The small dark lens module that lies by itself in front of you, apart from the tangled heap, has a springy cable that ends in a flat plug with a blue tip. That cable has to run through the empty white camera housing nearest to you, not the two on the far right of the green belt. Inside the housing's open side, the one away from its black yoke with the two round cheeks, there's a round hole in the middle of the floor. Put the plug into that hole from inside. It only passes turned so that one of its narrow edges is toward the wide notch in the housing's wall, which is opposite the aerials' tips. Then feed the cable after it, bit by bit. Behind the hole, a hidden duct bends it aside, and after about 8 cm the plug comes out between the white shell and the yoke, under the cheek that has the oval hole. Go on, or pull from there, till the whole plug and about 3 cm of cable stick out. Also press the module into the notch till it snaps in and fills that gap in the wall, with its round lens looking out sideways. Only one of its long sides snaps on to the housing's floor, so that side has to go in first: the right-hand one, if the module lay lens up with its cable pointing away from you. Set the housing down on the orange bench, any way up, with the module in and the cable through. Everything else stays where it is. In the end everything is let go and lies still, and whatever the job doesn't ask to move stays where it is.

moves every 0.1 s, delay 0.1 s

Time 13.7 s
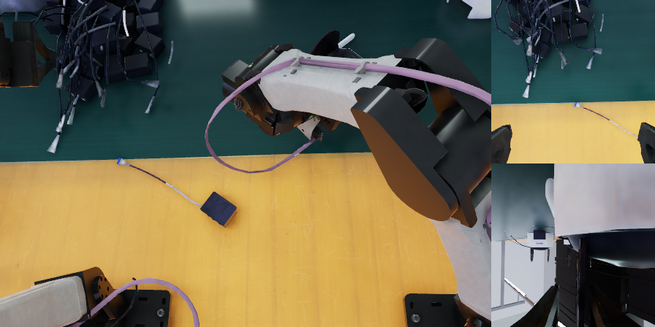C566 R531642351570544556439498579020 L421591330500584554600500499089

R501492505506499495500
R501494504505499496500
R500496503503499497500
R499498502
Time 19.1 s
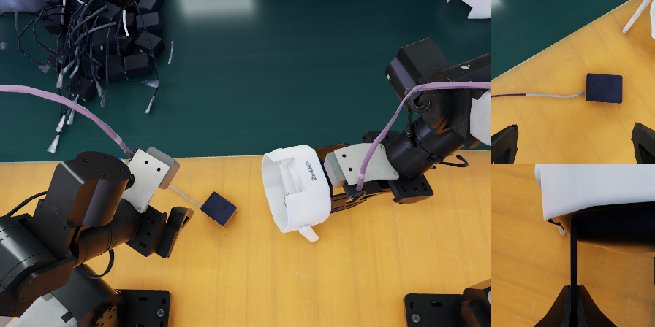C566 R529650298446581478475509596003 L460640295533580551585500447080

R483500497501502528498 L512523498506499497494
R484501499502502527498 L512521501506499496494
R485501500502502527498 L510521503505499497500
R486497501503501523498 L507511505505497496500
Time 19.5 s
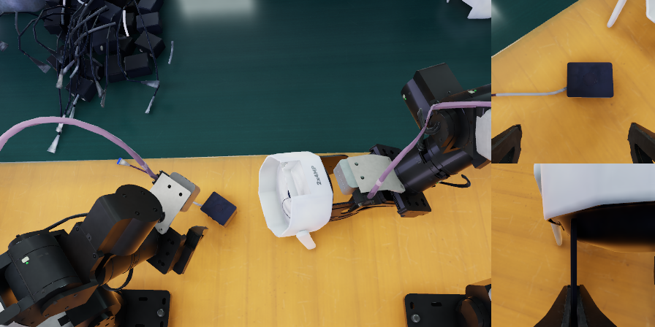C566 R528655296432570477477510597003 L464651291535579551582501442075

R488496502504501520498 L507507506505498496500
R489496502504501519498 L506508505504498497500
R489496501503502519498 L505511504503499498500
R490496501503502518498 L504510503503499499500
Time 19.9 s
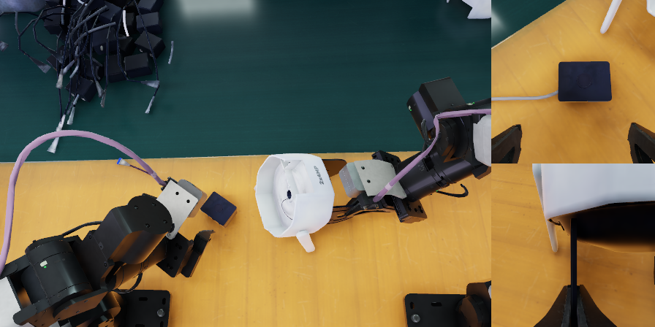C566 R527658295425562477478509597003 L465654291537577552581500442075

R491495501503501516498 L503508503503499498500
R491494502503501515498 L503506503503499498500
R492494502503501515498 L503506503503498499500
R493494501503502515498 L503506503503499499500
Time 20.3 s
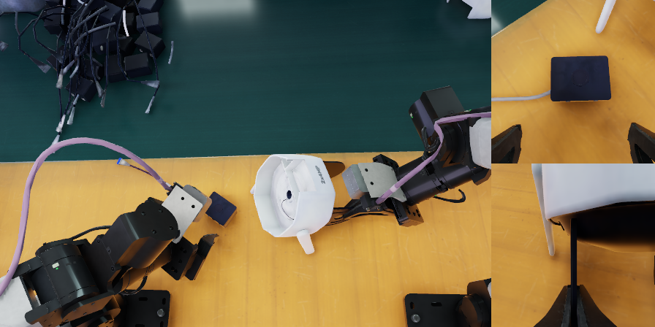C566 R526659295421558477478509597003 L466657291538576552580500440075

R493494500503502514498 L502506503502498499500
R493492501504501512498 L500503504502497499500
R493490501504501511498 L500501504502497499500
R494490502504501510498 L500500504502498499500
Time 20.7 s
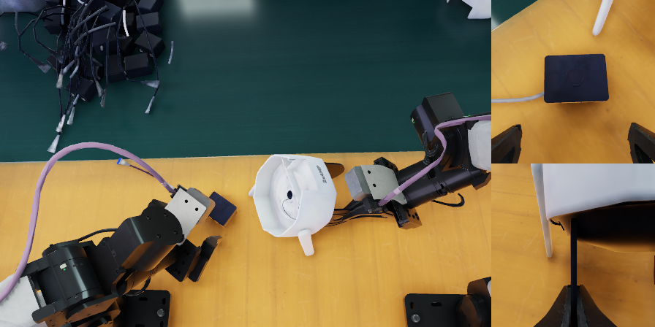C566 R525661295419555478479508597003 L467658290539576552580500440075

R494490501504501510498 L498500504
R494490501503501510498 L498501503
R494489502503500509498 L498501503
R494489503502500508498 L498501503
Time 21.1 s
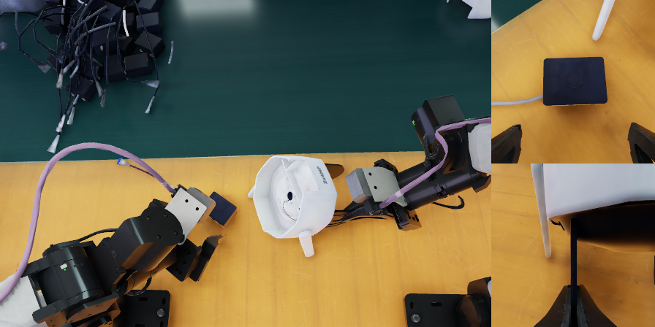C566 R525661294418553479479506598003 L467659291539575553580500440075

R495489503502501507498 L499500502
R495490502501501507498 L499499502
R496491502500501505498 L499499502
R497493500500500503498
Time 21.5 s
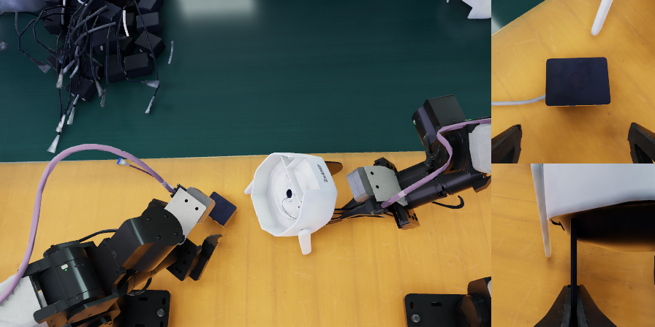C566 R524659295416549480479504598003 L467659291539575554581501441075

R499496500
R499498500
hold
hold
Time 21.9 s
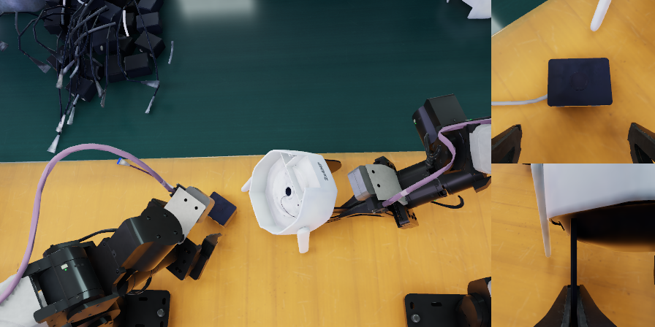C566 R524658295415548480479503598003 L467659291538575554581501441075

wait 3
R493502500499503500498
R486504501499505500498
R480506501500506500498
R477507504500507500498
R487508510501507500498
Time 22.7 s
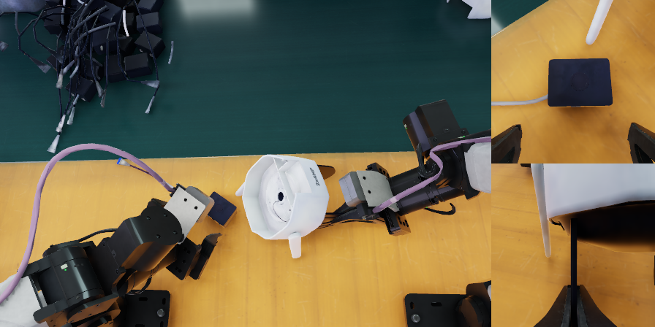C566 R519660292414548481481506598003 L467659291538575554581501441075

R498509514502506500498
R513509516503505500498 L503504502500500500495
R521511513503503499498 L505507504500500500495
R518509509503501500498 L505508504
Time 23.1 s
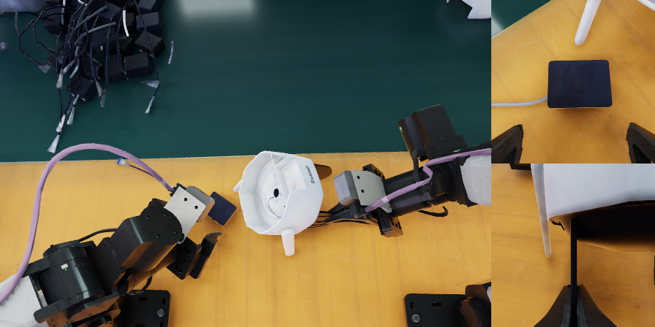C566 R521662295413548486488507599003 L468659292538575554581501442071

R515506505504498500498 L505508504
R513506502504497500498 L507505505
R513507501503497500498 L507505505
R512508500502497499498 L506505503
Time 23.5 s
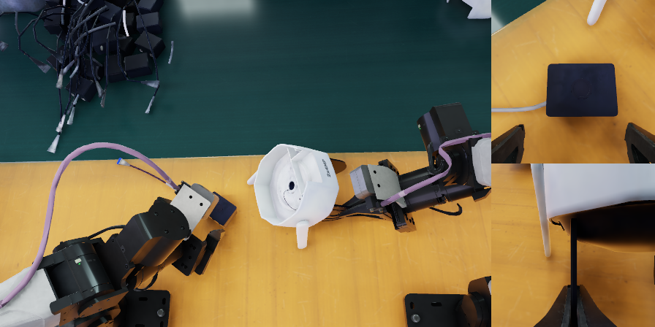C566 R525662296413547487488505599003 L468661294537575554582501443071

R509508499502497499498 L506504501
R509509499502498498498 L506504502500502499494
R509510499501498498498 L506506502500501500494
R511511499501498497498 L506508502
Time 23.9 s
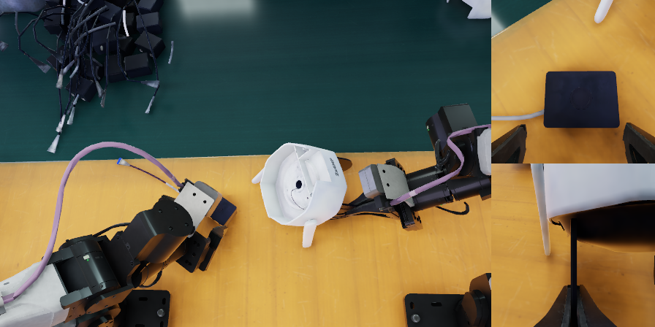C566 R527663297412546487487504599003 L470662295537575555582501443066

R511512500501498497498 L506508502
R508511499501498496498 L505504502
R506510498500498496498 L505501501
R504510497500498496498 L503501500
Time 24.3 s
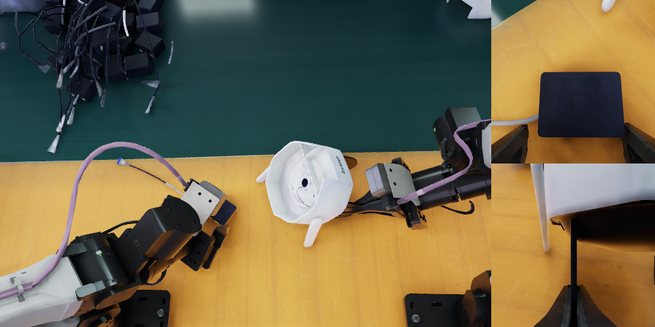C566 R529663298411545487488503599003 L470665295536576554582502443066

R504510497500498496498 L502501499
R504510497499498496498 L500502498
R504510497499498496498 L499503498
R504510497499498495498 L499503498
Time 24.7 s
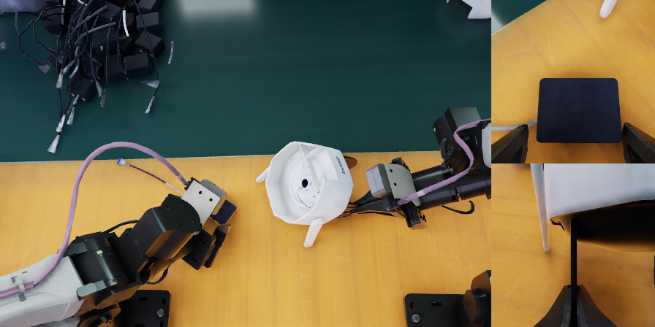C566 R529663298411544487487503599003 L471664296537575555582501443066

R504508497499498495498 L500502498
R503507497500499496498 L501501498
R503506497499499496498
R502505498
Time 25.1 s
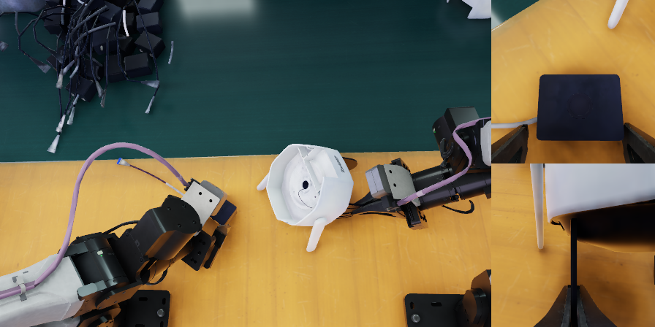C566 R529664298412546486486503599003 L471665295536576554582502443066

R502504498
R502504498
R502504498
R502504498
R501503498
R501503498
R501503498
R501502498
R501502498
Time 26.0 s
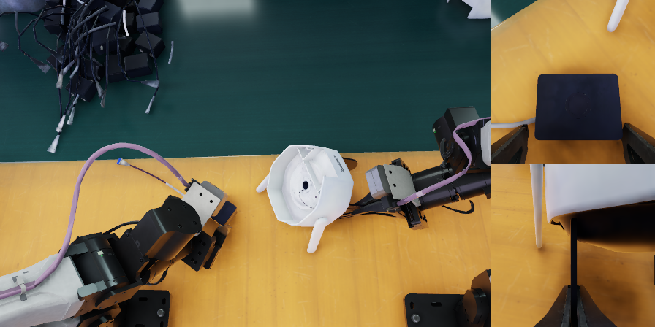C566 R530665297413547486486503599003 L471665295537576554582502442066

hold
hold
R498497500
R497496500
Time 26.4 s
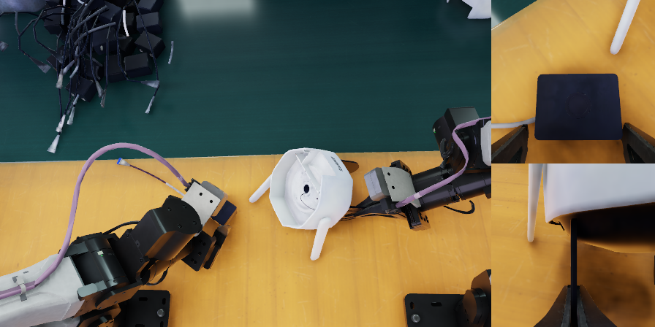C566 R531666297415550485485504599003 L471665295537576554582502442066

R497496500500501503498
R498496501500501503498
R498496502501501503498
R498495503501501503498
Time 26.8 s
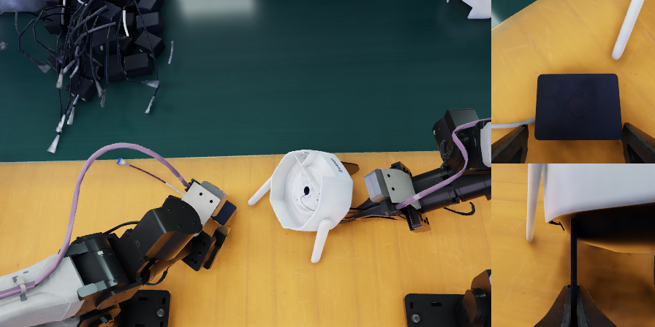C566 R531666296415550485485505599003 L471665295537576554582502442066

R497495503501501503498
R497496503501501503498 L500500501500500500460
R498496503501501503498 L500500501500500500460
R498496503501501503498 L501485500496504502460
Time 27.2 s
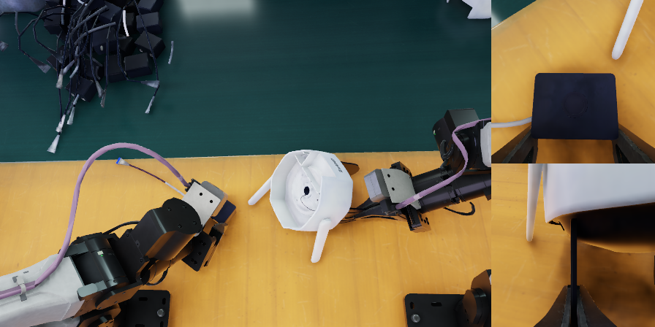C566 R531666296415550485485505599003 L471665295537576554582501442051

R498496503501501503498 L503470498491508505460
R498497502501500503498 L504465498490510506460
R498497502 L506461496488513507490
R498497501 L501467490485515511490
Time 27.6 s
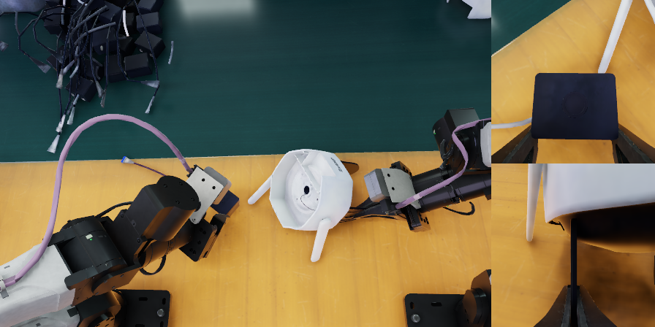C566 R531666297414550485486504599003 L474654297539579547578499437051

R498498501 L499474489486513511490
R499498501 L505472492485515510490
L507473493483516512490
L507476496487513509490
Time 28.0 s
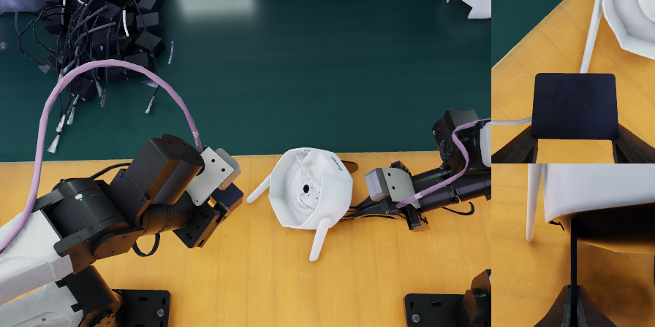C566 R530666297414548486486504599003 L476644297535589529570496428051

L514476500487513508490
L515479500485514509490
L515481503487512508490
L518478505487512507490
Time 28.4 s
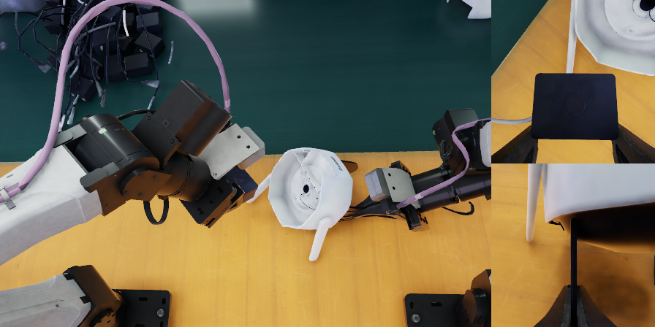C566 R530666297413548486485503599003 L484637301531594514561492421051

L518477503486513508490
L517480504486511508490
L516483502486511507490
L511485496486511508490
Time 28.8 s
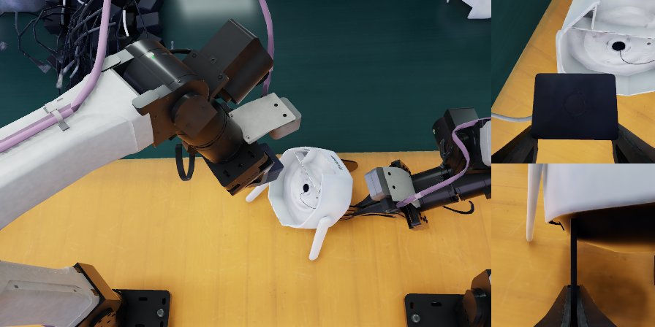C566 R530666297413548486485503599003 L493630306527596502553487416051

L510485496486511508490
L507488495488509507490
L504493490488508507490
L503497486488508507490
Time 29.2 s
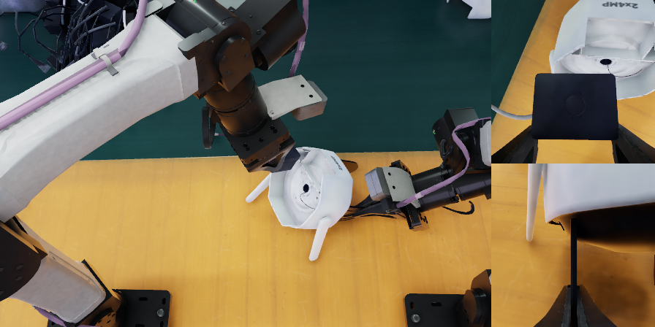C566 R530666297413548485485504599003 L498627309522597492547482413051

L504498485489507506490
L504499486490506505490
L503498488491505505490
L503497489491505504490
